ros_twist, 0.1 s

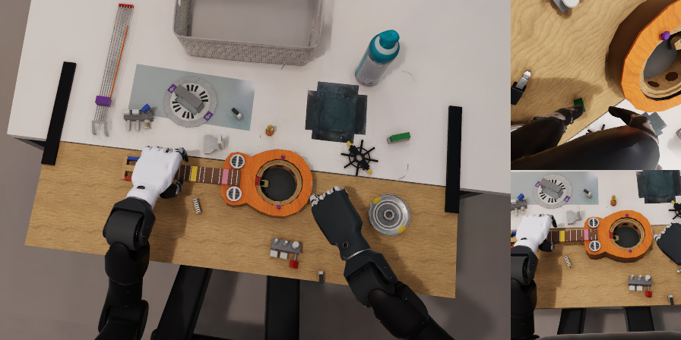R 443 -172 60, 37 0 -93, 59 77 24, 29, tips -16 92 168, -16 145 178, -33 104 137, -39 104 115, -53 104 115. L 468 150 75, 4 -50 -86, 99 -12 12, 41, tips 42 103 149, 42 168 146, 50 116 106, 63 116 91, 86 113 82. Camera 297 -33 1038, 20 3 -98, 14 -99 0

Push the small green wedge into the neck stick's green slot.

right_twist: {linear: {x: -0.011, y: -0.013, z: -0.018}, angular: {x: -0.52, y: -0.37, z: 0.21}}
right_gripper: {position: 0.027}
right_thumb: {thumb_x: 0.000, thumb_y: 0.000, thumb_z: 0.000}
right_index: {index_x: 0.000, index_y: 0.000, index_z: 0.000}
right_middle: {middle_x: 0.000, middle_y: 0.000, middle_z: 0.000}
right_ring: {ring_x: 0.000, ring_y: 0.000, ring_z: 0.000}
right_little: {little_x: 0.000, little_y: 0.000, little_z: 0.000}
left_twist: {linear: {x: -0.031, y: 0.045, z: 0.079}, angular: {x: -0.03, y: -0.02, z: -0.20}}
left_gripper: {position: 0.045}
left_thumb: {thumb_x: 0.000, thumb_y: 0.000, thumb_z: 0.000}
left_index: {index_x: 0.000, index_y: 0.000, index_z: 0.000}
left_middle: {middle_x: 0.000, middle_y: 0.000, middle_z: 0.000}
left_ring: {ring_x: 0.000, ring_y: 0.000, ring_z: 0.000}
left_little: {little_x: 0.000, little_y: 0.000, little_z: 0.000}
